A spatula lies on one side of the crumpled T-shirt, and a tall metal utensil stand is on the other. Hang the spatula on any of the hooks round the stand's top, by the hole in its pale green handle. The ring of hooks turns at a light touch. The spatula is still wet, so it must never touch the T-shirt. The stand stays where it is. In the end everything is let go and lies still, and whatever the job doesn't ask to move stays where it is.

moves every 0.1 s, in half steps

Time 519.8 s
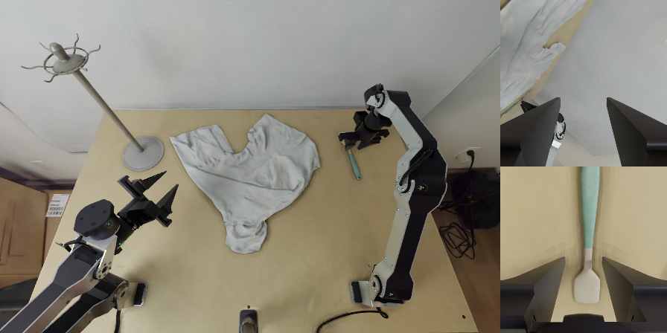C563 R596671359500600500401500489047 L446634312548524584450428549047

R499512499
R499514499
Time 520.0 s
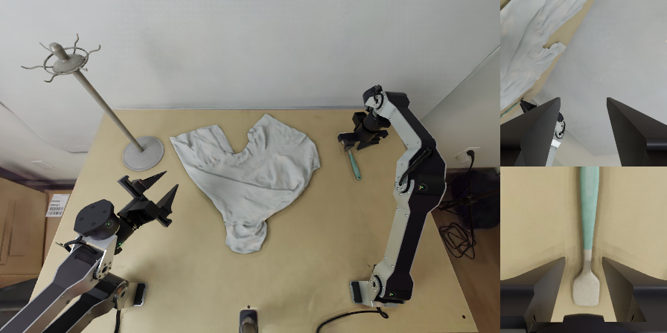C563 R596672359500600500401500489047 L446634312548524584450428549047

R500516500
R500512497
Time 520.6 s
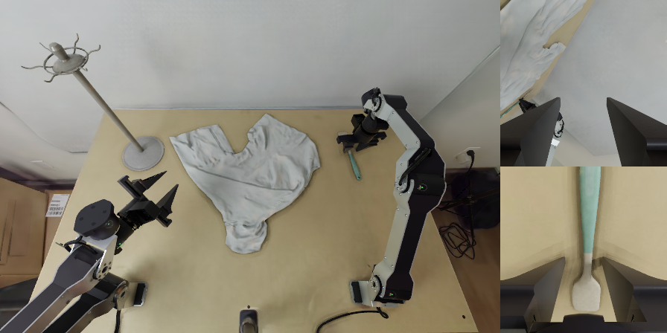C563 R596674359500600500401500489047 L446634312548524584450428549047

hold
hold
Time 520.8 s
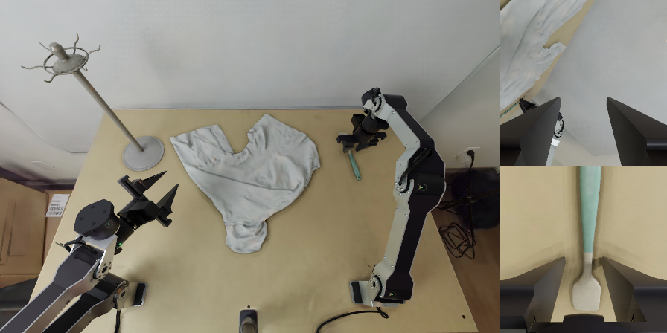C563 R596674359500600500401500489047 L446634312548524584450428549047

hold
hold
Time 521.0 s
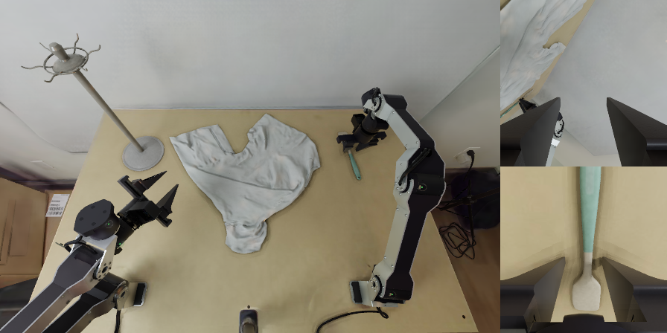C563 R596674359500600501401500489047 L446634312548524584450428549047

R500502497500500500460
R499502499500500500460
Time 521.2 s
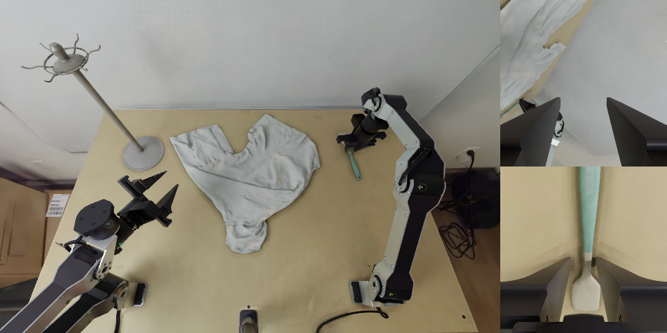C563 R595674359500600500401500489022 L446634312548524584450428549047

R501500499500500500468
R503500500500500500488
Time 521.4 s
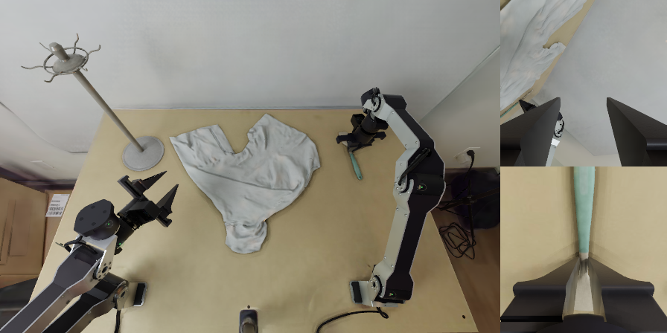C563 R595674359500600500401500488011 L446634312548524584450428549047

R501500499500500500490
R500500500500500500490
R500500500500500500490
R500470500 L514494503506508506500
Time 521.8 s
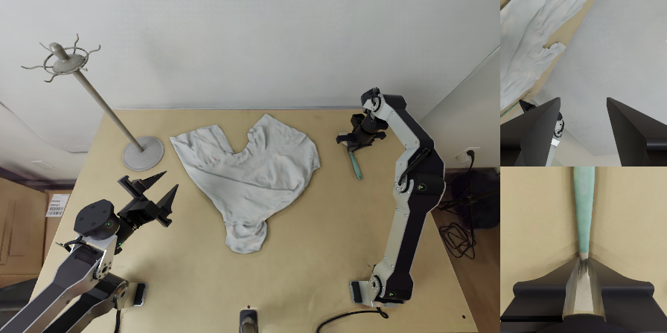C563 R595674358500600500401500488011 L446634312548524584451427549047

R500440500 L530488504509514511500
R500446503 L526492502504510507500
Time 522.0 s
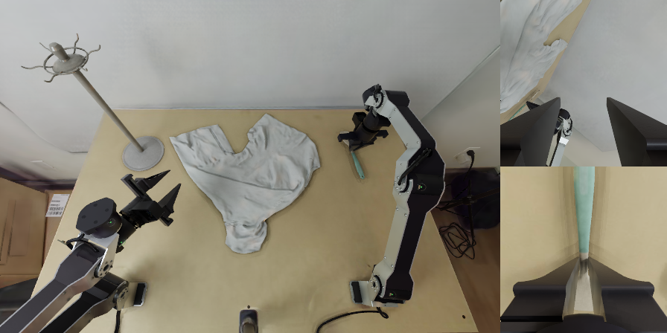C563 R595670358500600499401500488011 L449633312551524583456424549047

R483444506506498500490 L530490504506512508500
R467438499504498501490 L535488503509516514500
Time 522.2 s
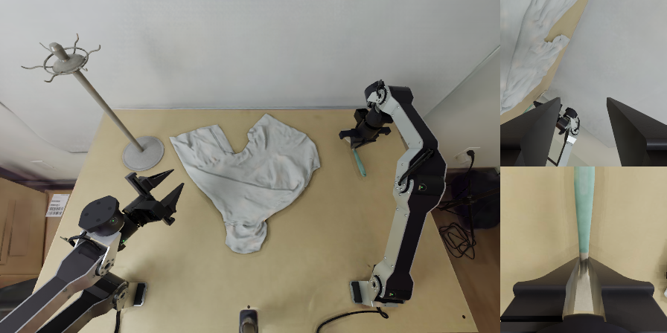C563 R594666358500600499401500488011 L451632312553524581462421548047

R463438501506498503490 L535488503509514511500
R449444501509496503491 L535488503507514510500
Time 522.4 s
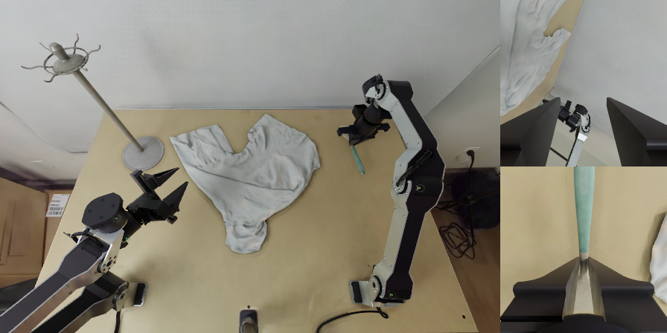C563 R591661358500600500401500488011 L455631312556523579467418548047

R438454496509494503490 L538490501509516511500
R426458493507492504490 L540490502510516512500
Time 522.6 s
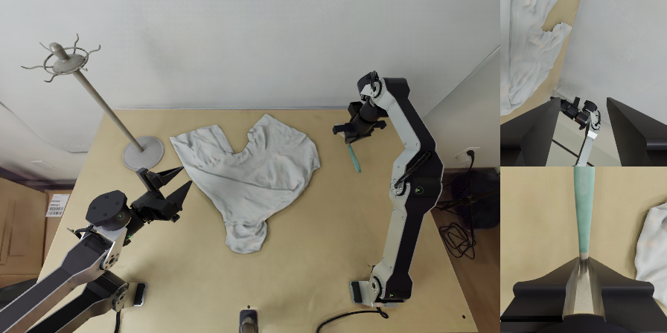C563 R586659358500600502401500486011 L457630313558523578472416546047

R423458490509494505491 L541492500510516512500
R426458488509494505491 L544492500512516511500
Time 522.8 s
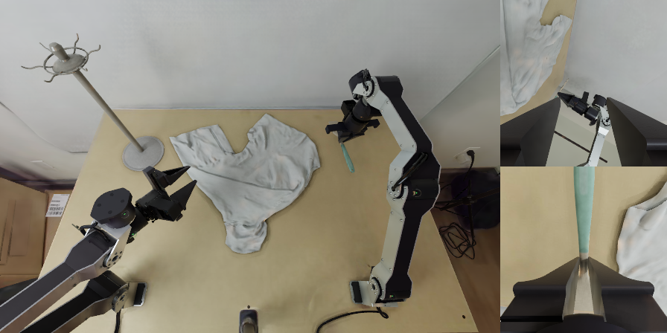C563 R577655357499600504401499484011 L462629313562523575480412543047

R426458488509494505491 L544490500510518510500
R427456483507494507491 L542494499509516511500
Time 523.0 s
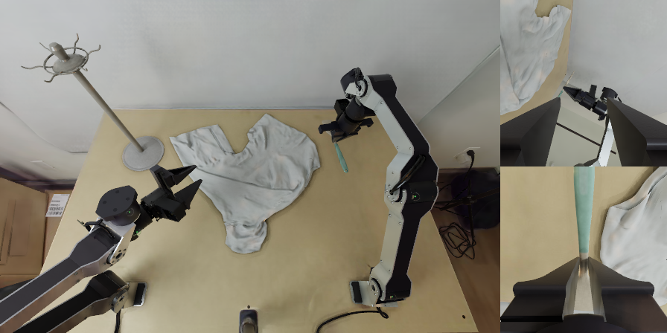C563 R570652356497600506402498482010 L466628313566522572486410541047

R429458482507492507491 L544492498512516511500
R430460478507494507491 L545492496512516511500
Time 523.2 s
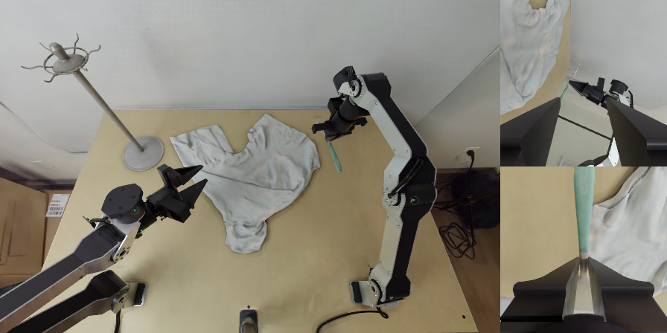C563 R564649354496600508402497480010 L470627312569522569492408537047

R429460473507494507491 L544494498512516511500
R430460472507492507490 L545494496512516511500
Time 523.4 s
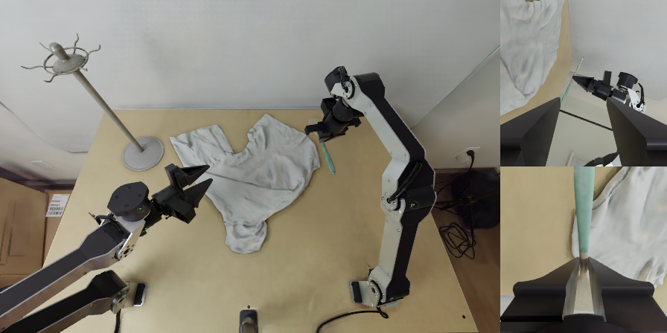C563 R557647351494599509403496478010 L474626312571522567498406533047

R431458473507492507490 L544496495510516510500
R433458469506494508491 L546496492512516508500
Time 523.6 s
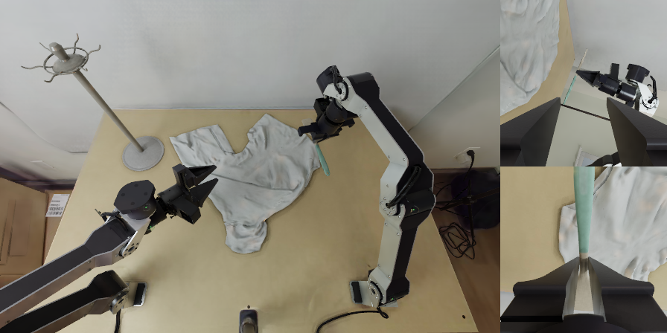C563 R552645350493599510403496476010 L477626311573522565502405531047

R433460466506494508491 L546498492513516510500
R436460463506492508491 L548498490513516510500
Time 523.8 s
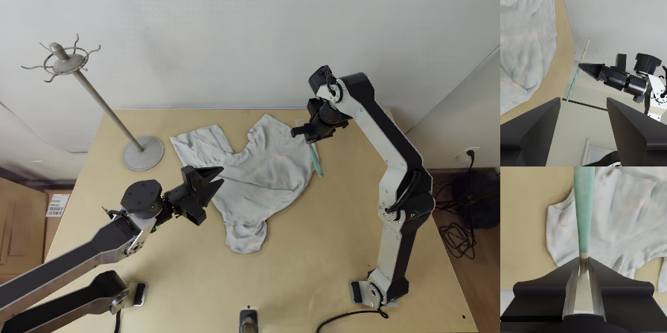C563 R544641346490599512404494473010 L483625310576521561508403524047

R437460459506492508491 L546498492513516510500
R440460456504494510491 L546498489513516510500
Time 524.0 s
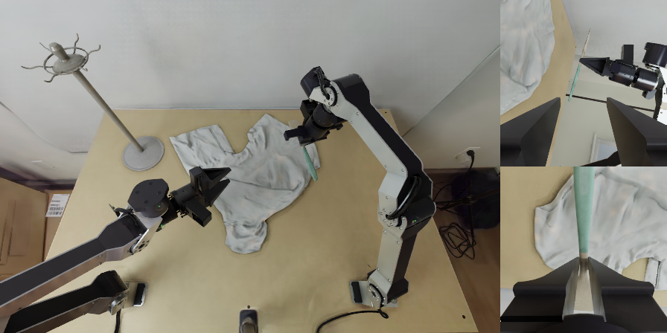C563 R539639342488599512405492471010 L487625310579521558513403519047

R438460455504492510491 L548500488512516508500
R441460455504492510491 L549500486513516507500
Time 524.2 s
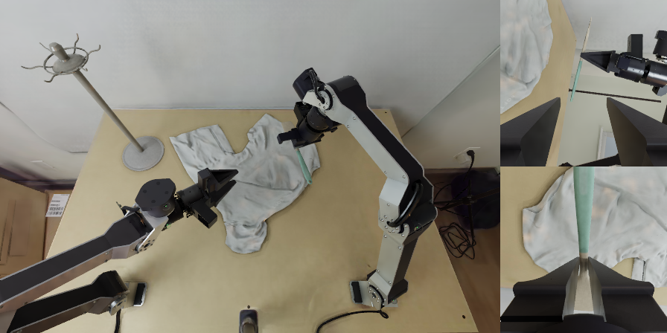C563 R533636338486598513406490469010 L491624308581521555516402513047

R442460450504492510491 L548502485514516508500
R444460449504492510491 L549504483513516510500
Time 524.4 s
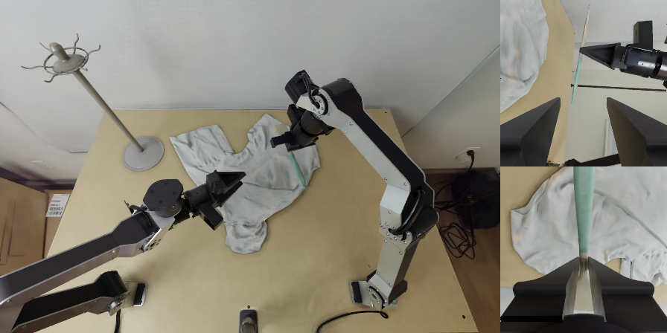C563 R527634334483598513407489466010 L496625307583521552520402507047

R446460446503492511491 L548502482513516507500
R452462449502494510491 L543502483511516505500
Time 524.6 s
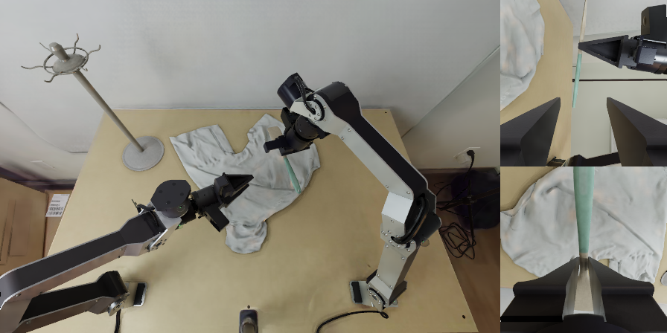C563 R522631329481597514408486464010 L500624305585520548523403501047

R461466454503494508491 L539504485510514507500
R468472461502494507491 L531504488509510505500
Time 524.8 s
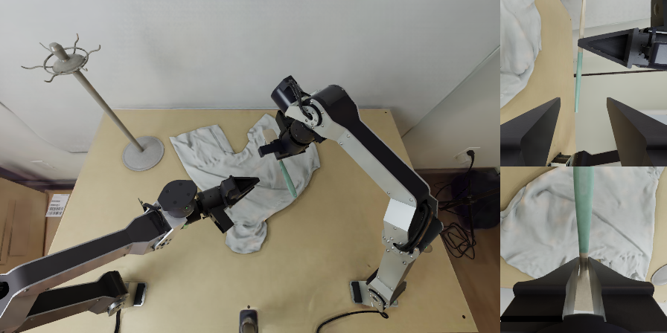C563 R518629325479597514409485462010 L504625304587521545525403496047

R475474468502496507491 L527502489507508501500
R478478474502498507491 L521502492506506503500
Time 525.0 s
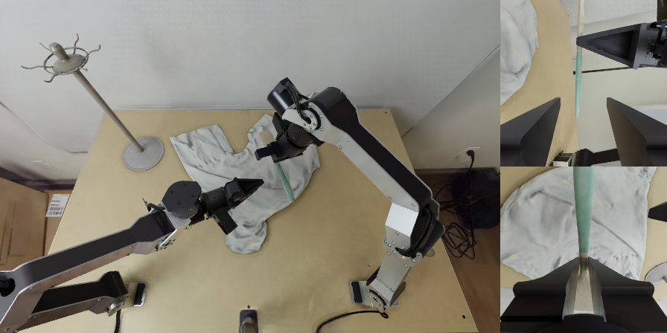C563 R516628323477596514409484462010 L506625303588520544525404493047

R482480475500498506491 L518502493506506503500
R485482481500496506491 L514500494504506501500
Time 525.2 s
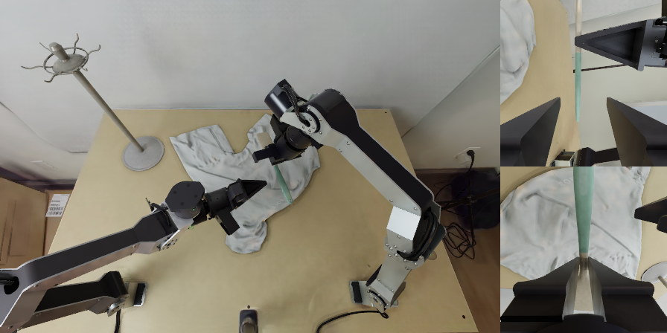C563 R515627321477596514409483461010 L507625303588520543526404491047

R488484483 L511504494
R488484483 L511500494501504501500
